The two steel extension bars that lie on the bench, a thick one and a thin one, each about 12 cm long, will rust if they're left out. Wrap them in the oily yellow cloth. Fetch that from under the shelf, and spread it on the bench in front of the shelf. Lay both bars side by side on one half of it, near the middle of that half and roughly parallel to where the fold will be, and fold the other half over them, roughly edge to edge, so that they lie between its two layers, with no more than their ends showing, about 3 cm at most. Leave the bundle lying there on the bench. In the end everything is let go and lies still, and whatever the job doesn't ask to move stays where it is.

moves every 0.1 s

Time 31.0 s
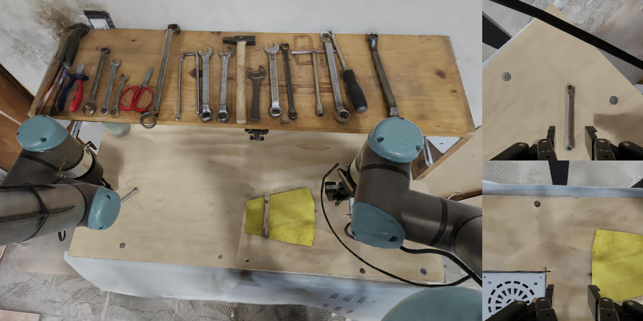C563 R561690313500600501400500508042 L404705330500600499434501575037

L501552503501502500500
L500550502
L500545501
L500537501
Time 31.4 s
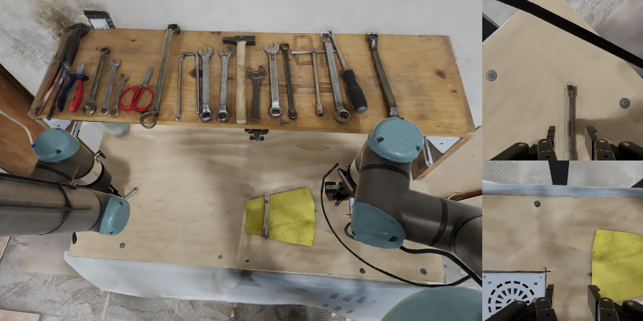C563 R561690313500600501400500508042 L404717331500600500435500576037

L500531501
L500522500
L500514500
L500508500
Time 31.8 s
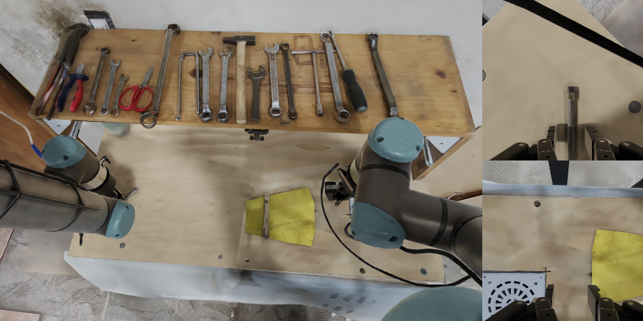C563 R561690313500600501400500508042 L404723331500600500435500576037

L500504500
hold
hold
L500500501500500500462
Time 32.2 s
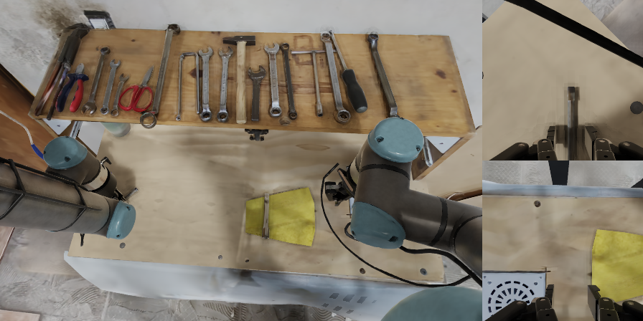C563 R561690313500600501400500508042 L404724331500600500435500576037

L500499501500500500462
L500499500500500500462
hold
L500499500500500500471
